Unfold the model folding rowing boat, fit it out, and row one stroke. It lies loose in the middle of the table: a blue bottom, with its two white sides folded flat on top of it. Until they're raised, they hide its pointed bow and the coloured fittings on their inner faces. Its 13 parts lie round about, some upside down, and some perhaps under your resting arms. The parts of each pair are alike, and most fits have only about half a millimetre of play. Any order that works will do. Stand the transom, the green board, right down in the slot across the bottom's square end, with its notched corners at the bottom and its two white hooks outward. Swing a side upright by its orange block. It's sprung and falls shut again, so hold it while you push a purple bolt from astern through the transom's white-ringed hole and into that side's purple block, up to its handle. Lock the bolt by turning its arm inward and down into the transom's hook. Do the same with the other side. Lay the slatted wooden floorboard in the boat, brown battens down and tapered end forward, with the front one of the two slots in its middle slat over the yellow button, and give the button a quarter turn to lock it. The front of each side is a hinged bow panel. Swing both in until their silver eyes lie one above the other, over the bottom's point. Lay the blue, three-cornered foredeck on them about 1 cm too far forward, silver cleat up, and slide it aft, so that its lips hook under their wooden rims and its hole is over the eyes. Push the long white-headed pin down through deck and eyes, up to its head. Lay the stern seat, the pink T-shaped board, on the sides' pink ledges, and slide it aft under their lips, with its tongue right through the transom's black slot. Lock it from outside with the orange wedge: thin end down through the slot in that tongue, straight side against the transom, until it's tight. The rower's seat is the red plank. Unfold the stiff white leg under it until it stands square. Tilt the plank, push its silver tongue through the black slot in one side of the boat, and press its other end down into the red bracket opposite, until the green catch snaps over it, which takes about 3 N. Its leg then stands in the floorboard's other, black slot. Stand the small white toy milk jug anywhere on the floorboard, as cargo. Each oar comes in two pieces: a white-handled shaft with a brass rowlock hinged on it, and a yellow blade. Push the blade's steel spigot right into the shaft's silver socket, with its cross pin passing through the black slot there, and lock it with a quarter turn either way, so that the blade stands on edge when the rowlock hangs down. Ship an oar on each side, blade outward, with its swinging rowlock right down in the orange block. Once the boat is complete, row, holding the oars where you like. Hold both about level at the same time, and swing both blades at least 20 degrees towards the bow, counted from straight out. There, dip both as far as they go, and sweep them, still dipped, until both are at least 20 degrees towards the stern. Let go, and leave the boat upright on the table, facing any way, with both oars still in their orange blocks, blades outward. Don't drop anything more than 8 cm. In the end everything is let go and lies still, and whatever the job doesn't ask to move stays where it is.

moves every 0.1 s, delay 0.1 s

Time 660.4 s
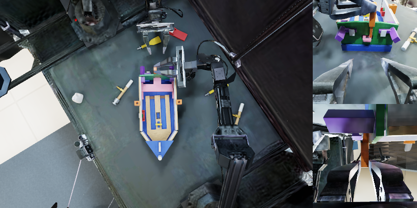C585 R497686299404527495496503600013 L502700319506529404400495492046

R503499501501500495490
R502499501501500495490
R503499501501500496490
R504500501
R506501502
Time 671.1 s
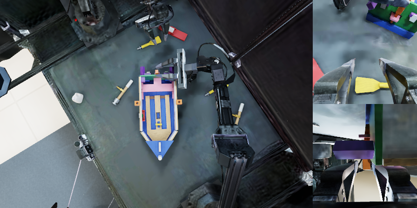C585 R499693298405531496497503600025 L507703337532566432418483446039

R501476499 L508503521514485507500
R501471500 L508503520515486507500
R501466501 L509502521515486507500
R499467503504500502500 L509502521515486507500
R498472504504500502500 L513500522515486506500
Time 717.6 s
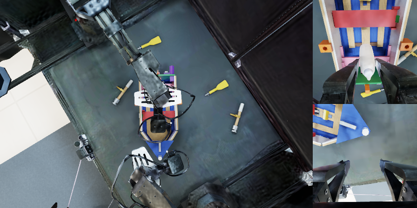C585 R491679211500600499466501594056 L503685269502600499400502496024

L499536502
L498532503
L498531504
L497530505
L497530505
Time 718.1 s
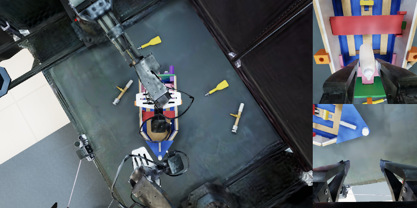C585 R491679211500600499466501594056 L504695269502600497400502496024

L497527505
L497524505
L497522505
L497520505
L497520505
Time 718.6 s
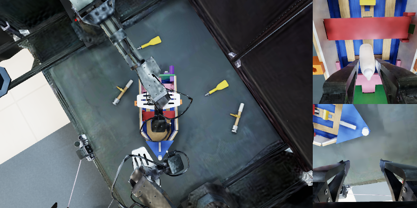C585 R491679211500600499466501594056 L504700269502600497400502496024

L497519505
L497518505
L496517506
L497515506
L497513506
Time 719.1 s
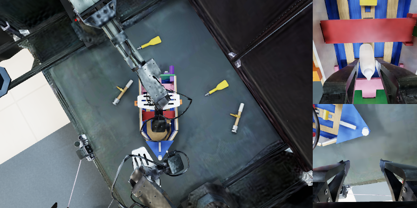C585 R491679211500600499466501594056 L504703269502600497400502496024

L497511506
L497511505
L496511505
L496511505
L497508505
L498504502
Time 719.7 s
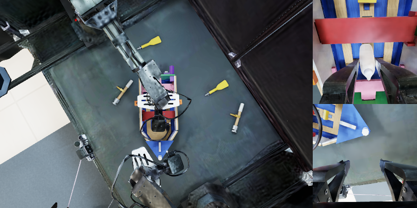C585 R491679211500600499466501594056 L503705270501600499400500496024

L499503501
hold
hold
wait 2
L500500500499500500524
L500500500499500500525
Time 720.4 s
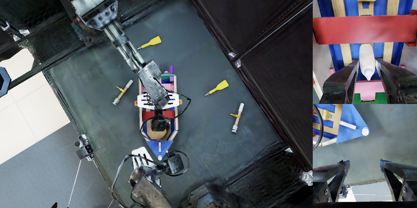C585 R491679211500600499466501594056 L503706270500600499400500496035

L500499500499500500520
hold
L500498499
L500498500
L500498500
L500491500
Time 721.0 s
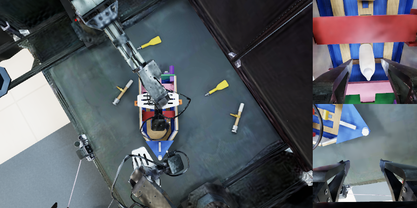C585 R491679211500600499466501594056 L503706270500600499400499496047

L500484500
R511504505499498501473 L501473499
R522507510497495502473 L503465498
R532509515496493503484 L503463502499502498500
R538507518497493504500 L502464507499505498500
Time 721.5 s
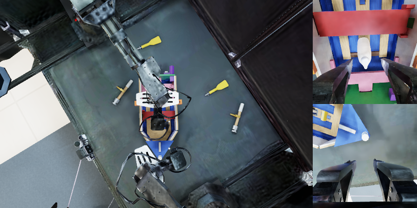C585 R497682213499600495459504591029 L502698272499600500400499497047

R538508517497493504500 L501467509499507498500
R537507516497493505500 L499468516499509499483
R537508517496493505500 L497470523499512499483
R537508516496493505500 L495473528500513499489
R537509516496494505500 L494478528500513499500
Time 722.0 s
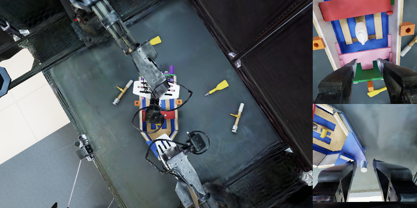C585 R513686220493599489447506584029 L501685279500600499401500514030

R537510516496493504500 L493482530500513500500
R538511515496493504500 L494485530500513500500
R539512515495493503500 L494489530500513500500
R539512515495493504500 L493492529501513500500
R539511516495493504500 L493495529501514500500
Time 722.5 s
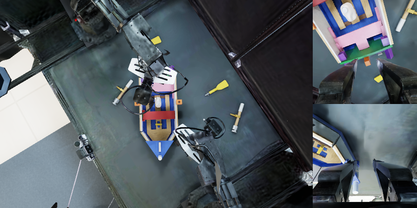C585 R529691225489597480435508576029 L499678291501600498406501535030

R538509518496493504500 L493499529501514500500
R538508520497492504500 L494503530501513500500
R538508520497492504500 L494505529501513500500
R539507520497492504500 L494510530501513500500
R540507520497492504500 L493513530501513500500
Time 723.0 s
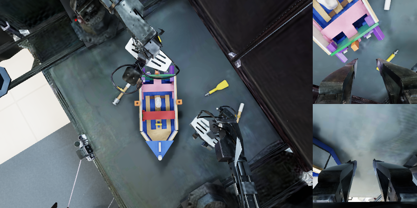C585 R546697232485594470423508564029 L496679305501600498418502557030

R540507520497493504500 L494515529501513500500
R540507520497493504500 L494519530501514501500
R540507520497492504500 L494523530501513501500
R540507520497492504500 L493526529502513501500
R541508519497492503500 L493529528502513501500
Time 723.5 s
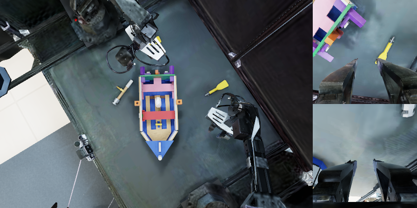C585 R560701238483591462416507553029 L494685316502600498431503572030

R541507520497492504500 L493532529502513501500
R541506518497492504500 L493533529501512501500
R539505517497493503500 L493533526501511501500
R535504516498494503500 L493531522501509501500
R530502514499495502500 L495527518502508502500
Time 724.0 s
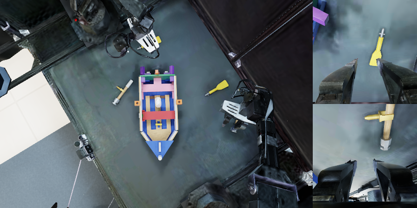C585 R577707245483586452409505540029 L491698328503600498448504585030

R525501512500496502500 L495523515502506502500
R521499510501497501500 L495521513502505503500
R516497508 L495517509502503503500
R513496507501498501500 L494515508502502503500
R513496507 L495514507501502503500
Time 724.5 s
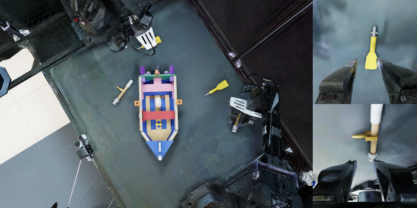C585 R582709247484585450407503536029 L491702331504600498453504588030

R513496507501498501500 L495514507501502503500
R513496507 L495514507502502503500
R513495507502499500500 L494514507502502503500
R513496506501499500500 L495514507502502503500
R510495506 L495512506502501503500
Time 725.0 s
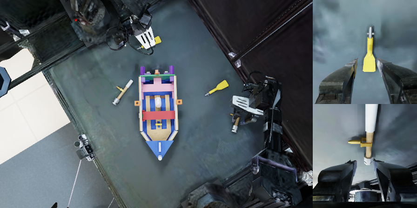C585 R585710249485584448406503533029 L490706333504600498456504590030

R508494505 L495509504502501503500
R506493504 L495508503501501503500
R506494503 L495507502501501504500
R506493503 L495507502501499504500
R505494503 L496507502502499503500
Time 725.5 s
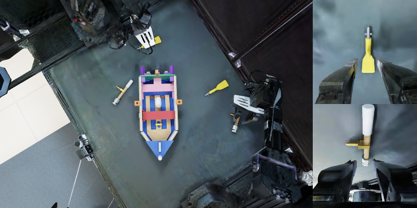C585 R587709249484584448406503533029 L490707334503600498457503590030

R502495502 L497504501
R501496502 L498503501
R500496502 L498502500
R501497501
R500497501
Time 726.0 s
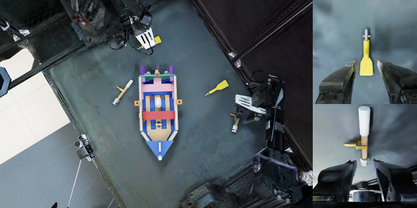C585 R587709249484584449406503533029 L490708335502600499456502590030

R500498501
hold
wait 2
R499506498 L500506500
R499511496 L501512500
R498514494 L501514499
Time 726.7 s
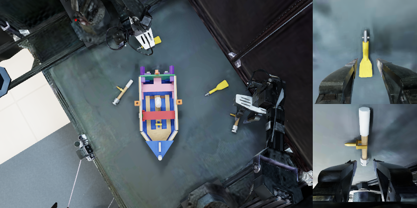C585 R587710250485585450406503533029 L489710335501600499456501590030

R498512494 L501510499
R497511493 L501508500
R498512493 L501508500
R497513492 L501509500
R497513493 L501508500
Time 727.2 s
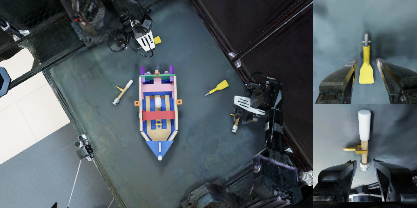C585 R587713249485586451406503533029 L489715335501600499456501590030

R497513493 L501507500
R497513492 L501507500
R497512493497500501500 L501504500
R497510493497500502500 L501502500
R498509493497500502500
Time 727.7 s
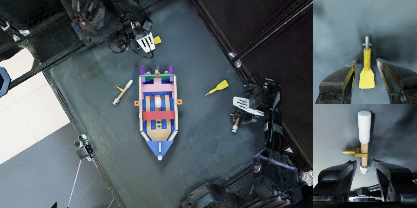C585 R587714249485586452406502533029 L489717334501600499456501590030

R498509493497500501500
R498509493497500501500
R498509493497500501500
R498507495
R499505496
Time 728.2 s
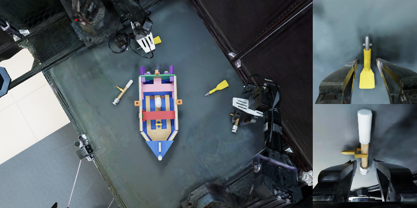C585 R587716247485585450405502532029 L490717334501600499456501590030

R499503498
hold
hold
hold
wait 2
R500500500500500500471 L500500500500500500471
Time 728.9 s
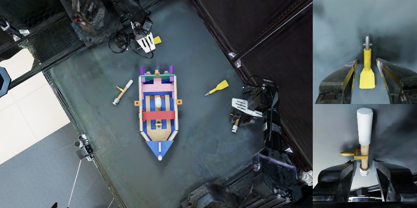C585 R586716247485585449405502532029 L490717334501600499456501590030

R500500500500500500471 L500500500500500500471
R500500500500500500484 L499500500500500500484
R500500500500500500491 L500500500500500500492
R500500500500500500490 L500500500500500500492
R500500500500500500490 L500500500500500500492
R500493500 L500493500
R500485500 L500485500
